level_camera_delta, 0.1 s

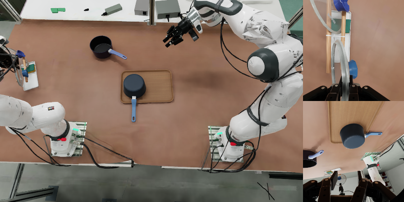R 94 818 708, -72 59 -35, 25 -25 -94, 46. L -836 924 598, 3 100 1, 92 -3 38, 14. Camera 1153, 1 93 38, 100 -1 0

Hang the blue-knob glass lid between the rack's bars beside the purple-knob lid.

R500500500500500500499 L491519497500502499486
